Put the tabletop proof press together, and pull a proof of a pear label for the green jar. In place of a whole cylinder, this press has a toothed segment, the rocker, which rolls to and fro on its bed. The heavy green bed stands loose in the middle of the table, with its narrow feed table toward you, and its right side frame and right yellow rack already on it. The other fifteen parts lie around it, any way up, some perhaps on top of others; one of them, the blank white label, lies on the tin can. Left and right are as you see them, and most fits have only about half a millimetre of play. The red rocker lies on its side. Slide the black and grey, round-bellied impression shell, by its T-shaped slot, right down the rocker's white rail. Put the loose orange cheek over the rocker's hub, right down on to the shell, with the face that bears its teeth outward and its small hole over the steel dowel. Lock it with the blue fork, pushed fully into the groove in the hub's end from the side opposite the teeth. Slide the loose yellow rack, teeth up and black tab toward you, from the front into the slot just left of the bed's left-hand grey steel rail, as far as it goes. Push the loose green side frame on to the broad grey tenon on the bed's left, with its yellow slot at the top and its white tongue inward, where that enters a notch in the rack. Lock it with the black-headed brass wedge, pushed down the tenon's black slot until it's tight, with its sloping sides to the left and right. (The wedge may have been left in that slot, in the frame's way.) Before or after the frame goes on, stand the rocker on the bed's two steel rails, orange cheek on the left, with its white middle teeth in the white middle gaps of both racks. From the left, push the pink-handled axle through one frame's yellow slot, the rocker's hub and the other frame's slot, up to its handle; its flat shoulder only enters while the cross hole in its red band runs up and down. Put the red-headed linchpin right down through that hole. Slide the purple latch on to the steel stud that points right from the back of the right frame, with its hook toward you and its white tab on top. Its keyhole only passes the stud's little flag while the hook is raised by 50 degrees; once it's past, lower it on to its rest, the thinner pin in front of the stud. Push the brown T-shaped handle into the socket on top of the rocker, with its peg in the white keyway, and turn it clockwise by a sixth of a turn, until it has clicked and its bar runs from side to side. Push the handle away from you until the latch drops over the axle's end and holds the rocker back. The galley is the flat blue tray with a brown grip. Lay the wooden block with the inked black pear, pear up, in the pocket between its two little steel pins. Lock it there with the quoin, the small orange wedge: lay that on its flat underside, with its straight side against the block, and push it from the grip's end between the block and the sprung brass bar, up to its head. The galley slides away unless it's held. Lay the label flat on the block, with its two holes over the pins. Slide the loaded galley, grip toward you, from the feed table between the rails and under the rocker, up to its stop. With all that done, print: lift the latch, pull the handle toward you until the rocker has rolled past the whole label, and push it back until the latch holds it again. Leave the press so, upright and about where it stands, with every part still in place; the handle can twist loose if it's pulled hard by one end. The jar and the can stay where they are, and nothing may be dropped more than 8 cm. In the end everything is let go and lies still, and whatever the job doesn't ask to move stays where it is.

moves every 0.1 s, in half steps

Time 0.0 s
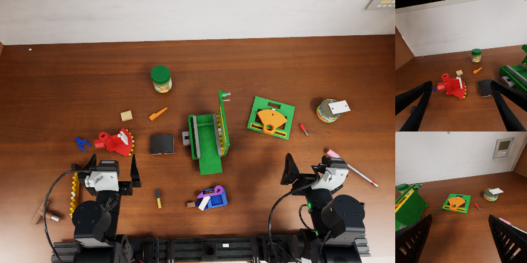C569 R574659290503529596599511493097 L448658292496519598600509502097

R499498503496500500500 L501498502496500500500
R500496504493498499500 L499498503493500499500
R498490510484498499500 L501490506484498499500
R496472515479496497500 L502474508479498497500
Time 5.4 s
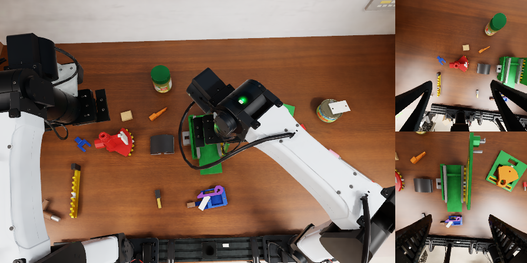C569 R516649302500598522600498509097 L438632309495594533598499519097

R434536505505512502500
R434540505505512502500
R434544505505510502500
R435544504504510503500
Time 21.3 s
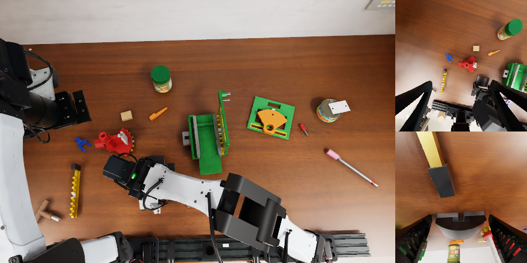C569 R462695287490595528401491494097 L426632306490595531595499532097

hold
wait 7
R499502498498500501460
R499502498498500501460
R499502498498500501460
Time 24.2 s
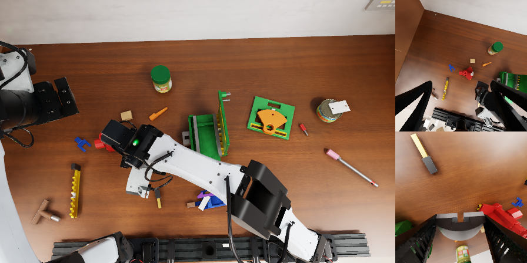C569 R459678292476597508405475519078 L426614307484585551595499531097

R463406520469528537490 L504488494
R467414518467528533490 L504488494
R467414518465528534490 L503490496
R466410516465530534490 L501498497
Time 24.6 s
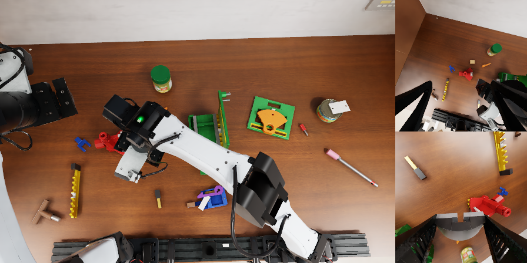C569 R456669296464593495413468538078 L427612306484583553595499531097

R466410516465530534490
R467410515465530534490 L500506500
R469420515465528534490 L499508498
R471428514465528534490 L499506498
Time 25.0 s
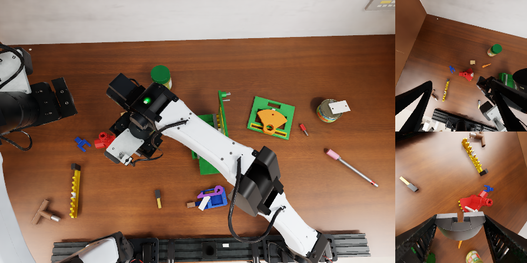C569 R452661300450585486425465556078 L426612306483583553595499532097

R471440514464528532490 L500506500
R469446515465528534490
R471454514463528533490
R480464509459528530490
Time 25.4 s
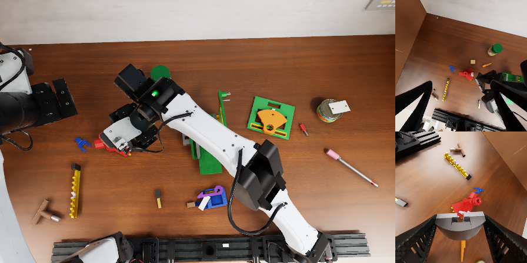C569 R447660305435574481440466572078 L426612306483583553595499532097

R484454508459528530490
R485442505459528530490
R485424505463528533490
R485412505463528535490
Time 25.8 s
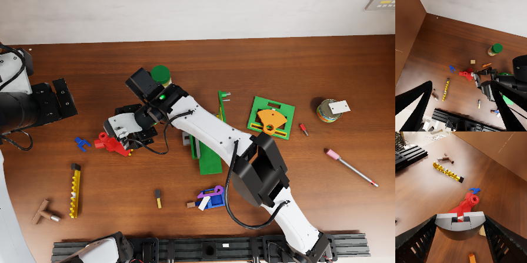C569 R444666309424562479456475586078 L426613306483583553595499532097

R487406506463526533490
R487406506460526532490
R488412508460526532490
R488416508459528530490
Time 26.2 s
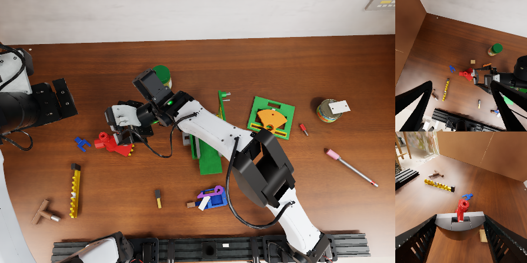C569 R440664312413546482472485595078 L426613306483583553595499532097

R492424506460524528490
R495428504465522523490
R501428502475514518490
R503430501483510515490
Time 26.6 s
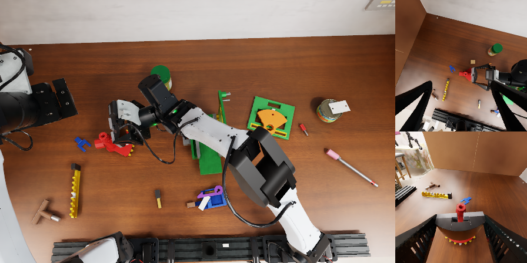C569 R438666314408536485483499599078 L426613306483583553595499532097

R503432501491508513490
R500438500495506513490
R502438499499504512490
R501442497501502511490
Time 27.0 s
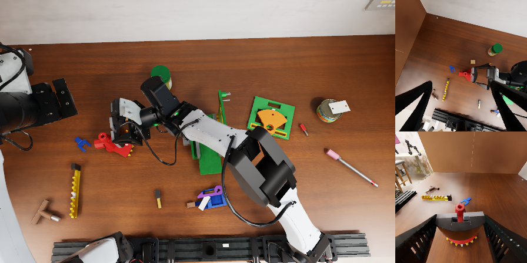C569 R438666314407533486486504599078 L426613306483583553595499532097

R501448497502502510490
R501446497504500509490
R501444497506500508490
R500444500506500508490
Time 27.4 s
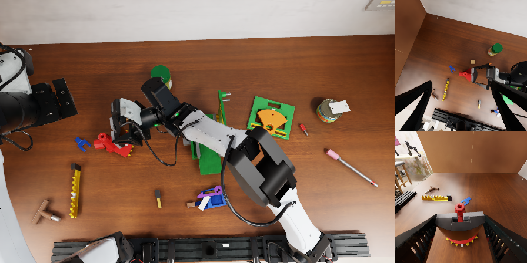C569 R438667314407533486487505599078 L426613306483583553595499532097

R499442498506500508490
R501442497506500508490
R499442498506500508490
R499444498506500508490
R500444500506500508490
R502444499506500508490
R501448497506500508490
R499462498505500506490
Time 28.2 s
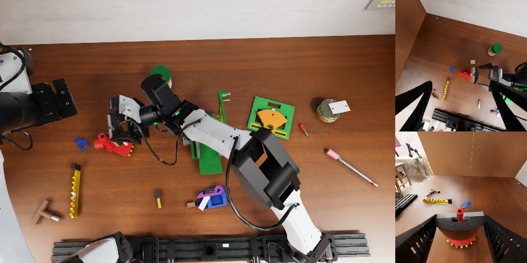C569 R439660314406530487487503599078 L426613306483583553595499532097

R500484500
R500504500
R500510500
R500508500
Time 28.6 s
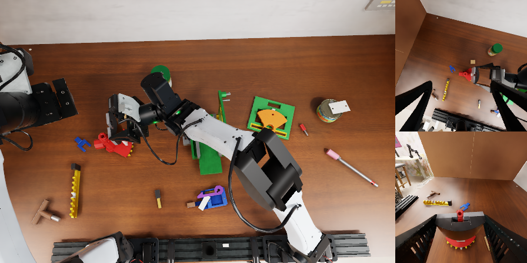C569 R439659314405529487487502599078 L426613306483583553595499532097

R500508500
R499506503
R499506503
R498506501
R498506501
R499506503
R501504502
R501506502
R500508500
R500510500
R500514500
R500518500
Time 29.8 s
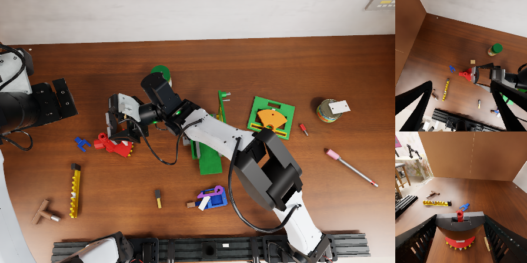C569 R438658314405528487487501599078 L426613306483583553595499532097

R502522499
R502526499
R502528499
R502528499
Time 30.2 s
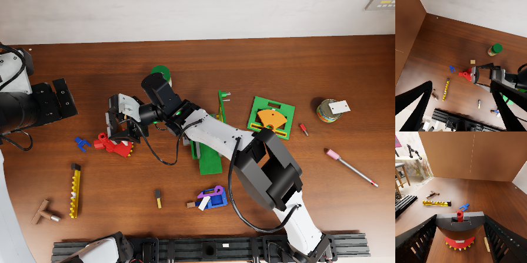C569 R438658314405528487487500599078 L426613306483583553595499532097

R502532499496500495490
R502534499496500495490
R502536499496500495490
R502540499496500495490
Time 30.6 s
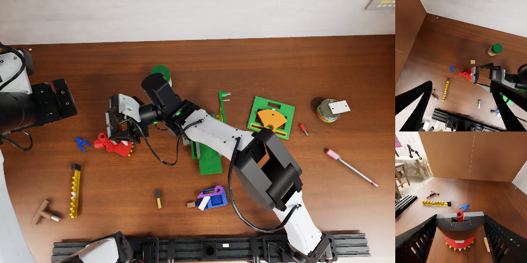C569 R438658314405528487487500599078 L426613306483583553595499532097

R502544499496500495490
R502546499495500494490
R502548499495500494490
R502546499496500495490
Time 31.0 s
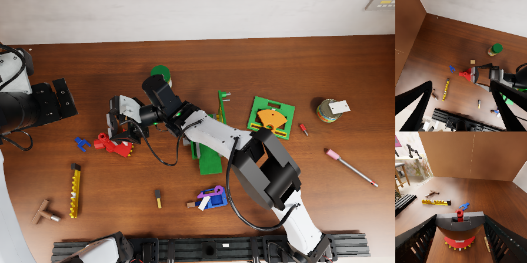C569 R438660314405528487487500599078 L426613306483583553595499532097

R502546499496500495490
R504546498496500495490
R504544498496500495490
R504540498496500495490
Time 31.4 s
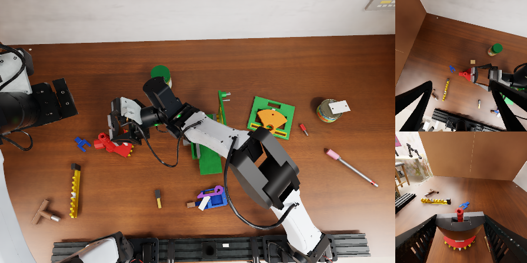C569 R438663314405528487487500599078 L426613306483583553595499532097

R502536499496500495490
R502534499496500495490
R502532499496500495490
R502532499496500495490
R502532499496500495490
R502532499496500495490
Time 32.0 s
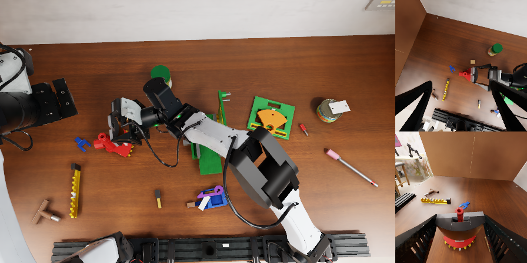C569 R438663314405527487486499599078 L426613306483583553595499532097

R503530501495500494490
R502530499495502494490
R503520501497502495490
hold
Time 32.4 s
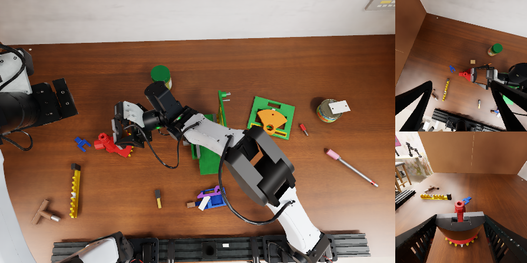C569 R439669314406530486487504599078 L426613306483583553595499532097

R499482503
R499480503
R499480503
R499480503
R499480503
R499480503
R499480503
R498480501
R498482501504500503509
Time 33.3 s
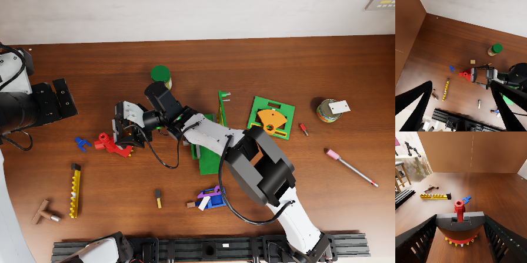C569 R439670314406531487487504599078 L426613306483583553595499532097

R498484501
R500488500
R500492500
R499498498
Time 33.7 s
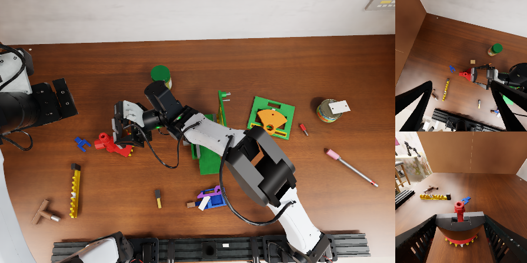C569 R439669314406531487488503599078 L426613306483583553595499532097

R501502497
R501506497
R501508497
R503510496
R503514496
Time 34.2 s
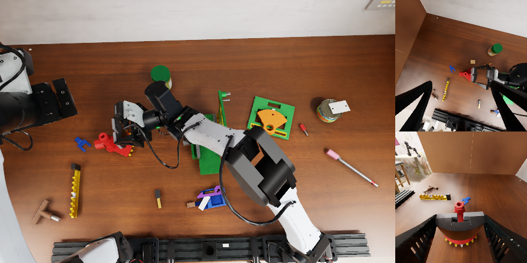C569 R439669314405530487488503599078 L426613306483583553595499532097

R503522496
R502528495
R502536495
R502544495
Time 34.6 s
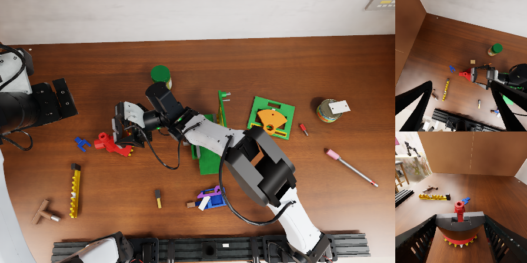C569 R439669314405529488488501599078 L426613306483583553595499532097

R501552497
R501560497
R503568496496498495500
R503576496493498494500
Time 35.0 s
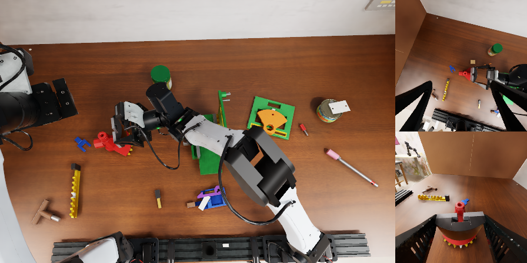C569 R439668315404527489488498599078 L426613306483583553595499532097

R504580494492498493500
R505582491492498493500
R505586491491498491500
R505590491489498492500
